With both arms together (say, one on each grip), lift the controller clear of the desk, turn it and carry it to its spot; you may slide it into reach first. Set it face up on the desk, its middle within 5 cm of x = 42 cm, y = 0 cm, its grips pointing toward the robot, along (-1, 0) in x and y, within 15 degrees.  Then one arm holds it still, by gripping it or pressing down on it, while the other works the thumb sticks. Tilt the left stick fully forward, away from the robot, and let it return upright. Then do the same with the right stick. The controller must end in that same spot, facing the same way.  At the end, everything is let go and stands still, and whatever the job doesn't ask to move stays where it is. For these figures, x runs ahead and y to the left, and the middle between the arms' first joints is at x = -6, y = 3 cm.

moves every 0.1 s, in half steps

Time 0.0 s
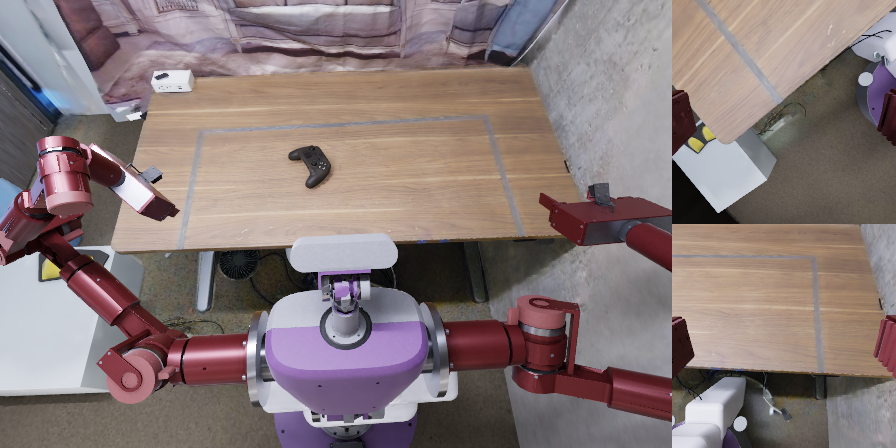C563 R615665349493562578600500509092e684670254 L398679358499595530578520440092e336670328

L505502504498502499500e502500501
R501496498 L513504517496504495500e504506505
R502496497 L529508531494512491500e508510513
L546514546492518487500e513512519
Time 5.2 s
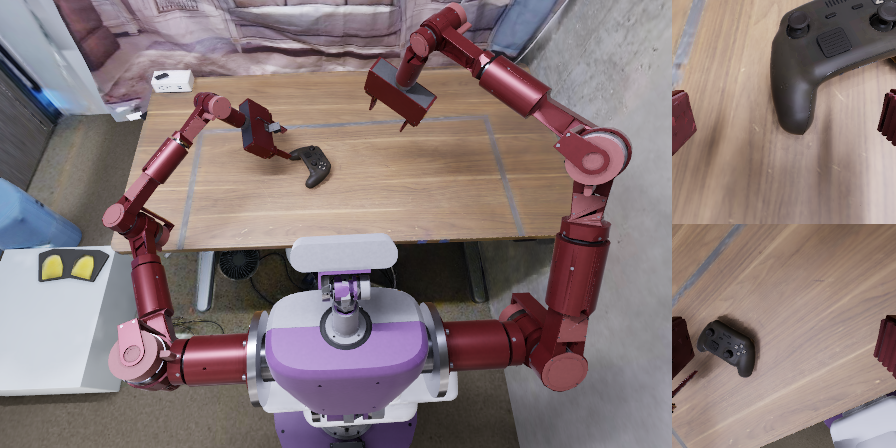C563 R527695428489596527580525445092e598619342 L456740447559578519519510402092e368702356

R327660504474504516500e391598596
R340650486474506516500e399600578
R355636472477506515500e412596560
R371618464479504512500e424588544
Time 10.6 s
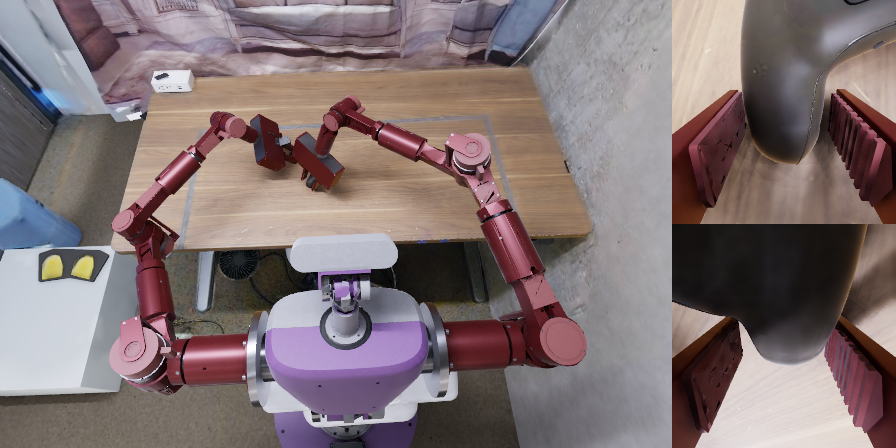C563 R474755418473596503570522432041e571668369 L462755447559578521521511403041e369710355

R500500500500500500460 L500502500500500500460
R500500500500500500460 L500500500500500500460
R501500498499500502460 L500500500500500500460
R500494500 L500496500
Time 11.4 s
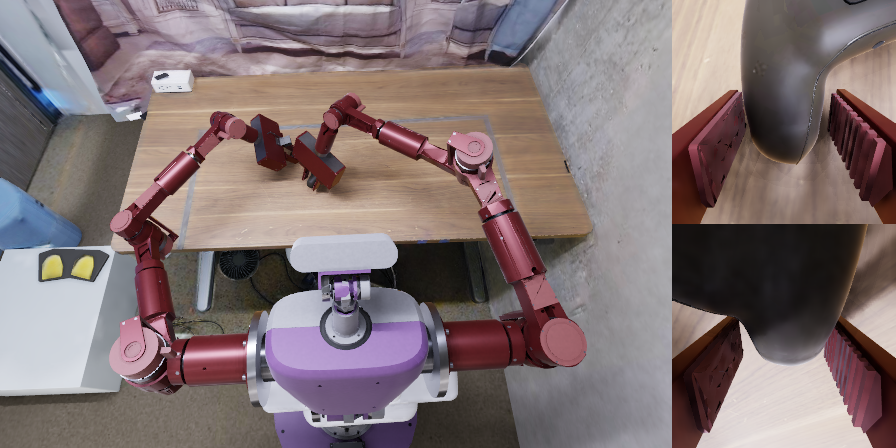C563 R476753417474597502572520433041e572666369 L463753445559578522523511403041e368709354

R517462487501490498490e520488502 L506462482501490498490
R524460480501484498490 L510460473501484498490
R532460476501478498490 L513460465502478497490
R537462472501476498490 L516462457501476498490
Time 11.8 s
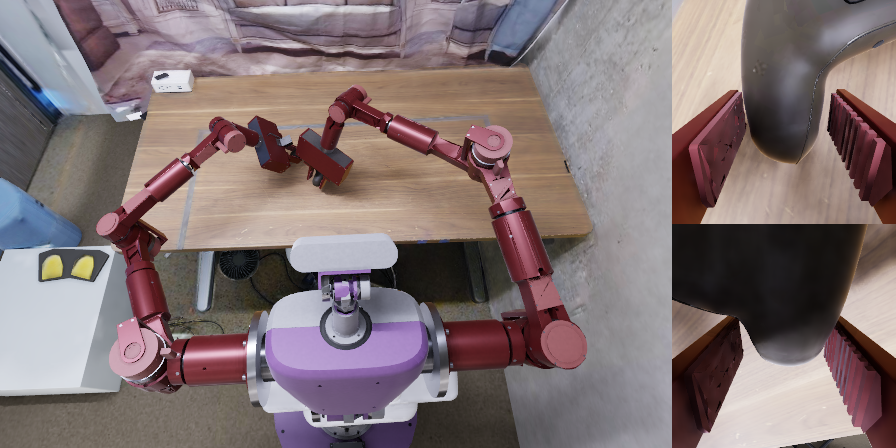C563 R481745412476597499580519444040e578663369 L465745439556577531536511407041e362707352

R541462470500476500490 L516464454500476500490
R524476483500486500490 L509478474502486501490
R507492497 L503492492
hold
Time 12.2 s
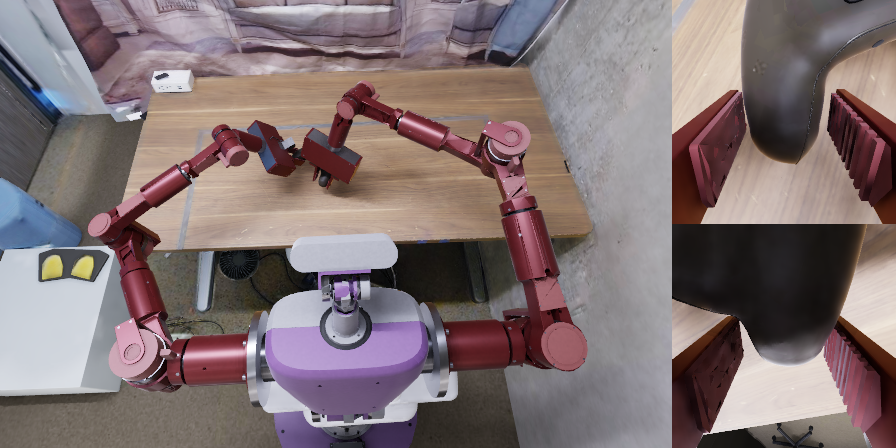C563 R485741409476597497585519451040e583660369 L467741434553577536544511411041e359705350

hold
hold
R509500494500494500490 L505500489501494498490
R519500487502488501490 L510500480501488498490
R522500484502486501490 L510500475500486500490
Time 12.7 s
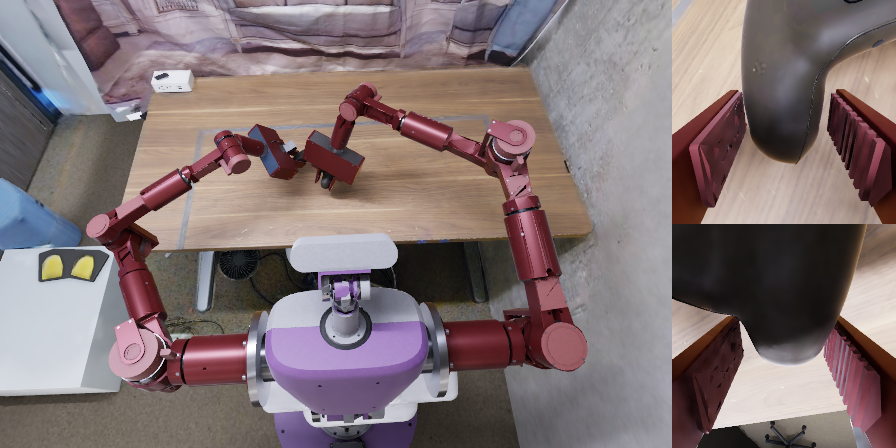C563 R488741407476597496587520455040e586659369 L468741432551577539548512413041e358705350

R522500486500486500490 L512500474498486499490
R518500488500488500490 L509500477498488499490
R518500488500488500490 L509502477501488498490
R521500488500486500490 L512502477501486498490
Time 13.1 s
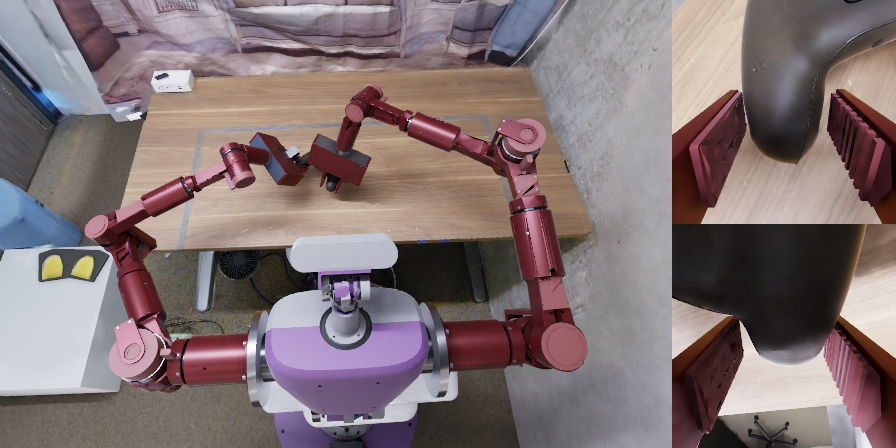C563 R492741405477597494591519464040e590659369 L470741427547576544557512419040e357705349

R522502486500486500490 L513502475500486500490
R522502486502486501490 L512502474500486500490
R519502487502488501490 L509502477500486500490
R520502490500488500490 L509502477500486500490
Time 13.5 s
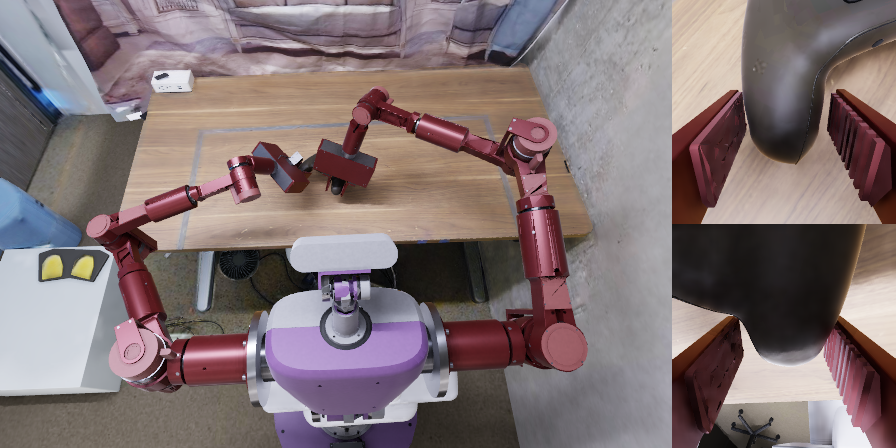C563 R496742402477597492594520473040e595659369 L472741422543576549565512425040e358705350

R520502490500486500490 L512504477500486500490
R521504488500486500490 L513504475501486498490
R521504488501488498490 L513504475501486498490
R519504487501488498490 L511504478500488500490
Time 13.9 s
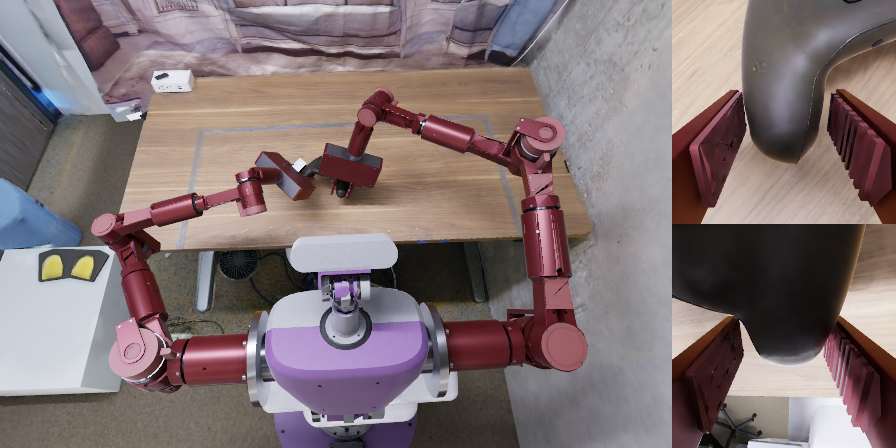C563 R500742399478597490596520483040e598659369 L474742417538576553572512432040e360706351

R518504488500488500490 L511504478500488500490
R520504490500488500490 L512504477500488500490e523520509
R520506490500486500490 L513504475500486500490e526524509
R518506488500486500490 L515506476501486498490
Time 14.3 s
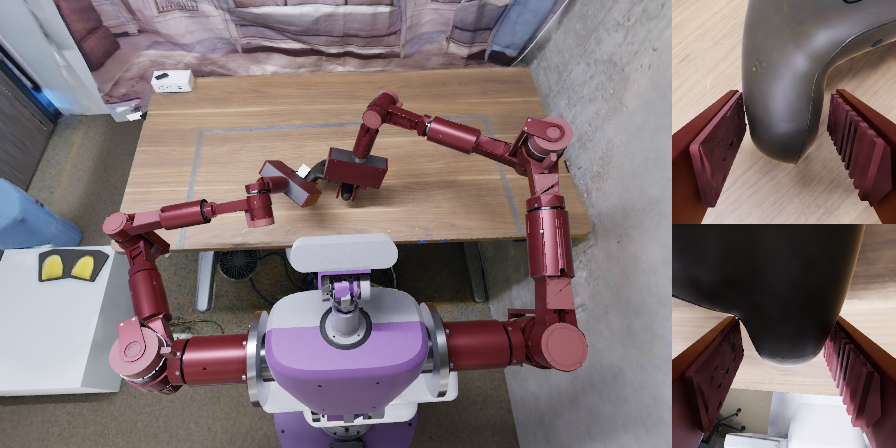C563 R504743397479597489598520492040e602659369 L476743412533575557578512439040e365709353

R518506488500488500490 L514506478501488498490
R518506488500488500490 L512506477500488500490
R520508490500486500490 L513508475500488500490
R520508490500486500490 L515508476500488500490e535522510
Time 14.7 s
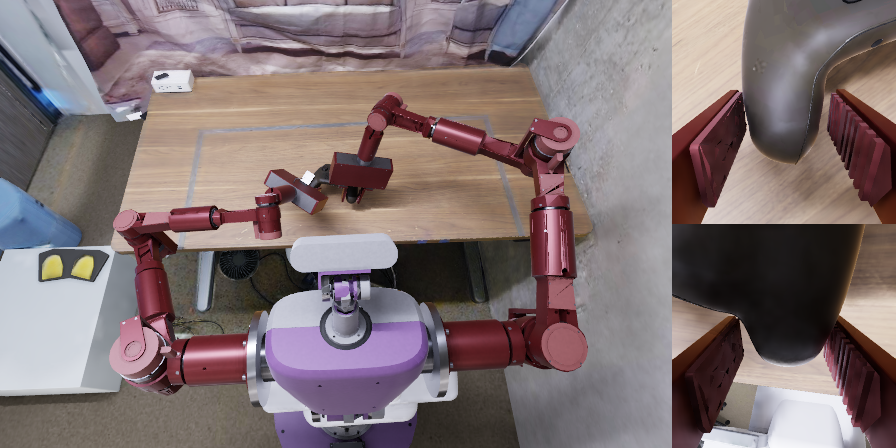C563 R508744395480597487598520501040e605659369 L479744407528575560583512446040e370711355

R517508490500488500490 L514508478500486500490e537528510
R517508490500488500490 L513510475500488500490
R519508491500488500490 L515508476500488500490
R517510490502486501490 L514508478500488500490
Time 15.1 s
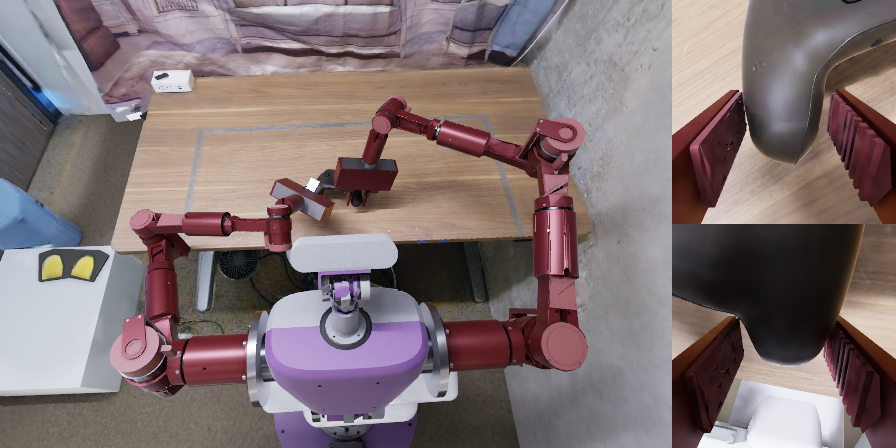C563 R511745393482597486597520510040e608660369 L482745402522575562588512454040e378714357

R517510490502486501490 L514510478500488500490
R517510490500488500490 L514510478501488498490e541530505
R517510490500488500490 L515510476501488498490e545534503
R512506494500492500490 L509508484500492500490
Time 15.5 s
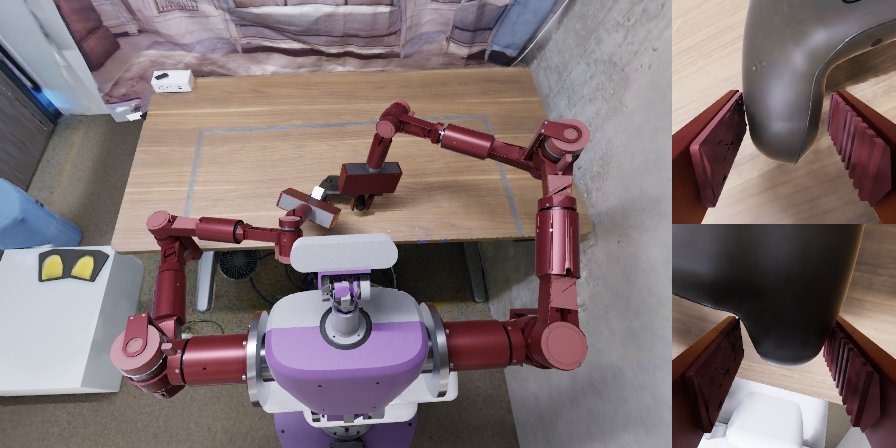C563 R515748391483597484596520518040e611661369 L484748398517575564592512462040e385718358

R511506495500492500490 L509508487500492500490
R511508495500490500490 L512508484500490500490
R512508494501490498490 L513508482500490500490
R510508493500492500490 L509508484500492500490e532528496
